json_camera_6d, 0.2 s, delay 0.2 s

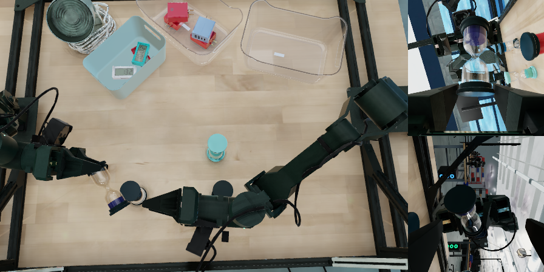R -99 133 691, -100 -7 1, 1 -27 -96, 79. L -212 64 724, 99 14 -2, 1 5 100, 46. Camera 909, 1 -27 -96
{"right": {"position": [-0.099, 0.133, 0.691], "rotation": [-0.068, 0.961, -0.269, 0.007, -0.270, -0.963], "gripper": 0.079}, "left": {"position": [-0.212, 0.064, 0.724], "rotation": [-0.137, 0.989, -0.051, 0.010, 0.052, 0.999], "gripper": 0.046}}

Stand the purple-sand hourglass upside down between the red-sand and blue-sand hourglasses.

{"right": {"position": [-0.099, 0.133, 0.691], "rotation": [-0.068, 0.961, -0.268, 0.007, -0.269, -0.963], "gripper": 0.080}, "left": {"position": [-0.206, 0.063, 0.719], "rotation": [-0.081, 0.987, -0.141, 0.006, 0.142, 0.990], "gripper": 0.000}}
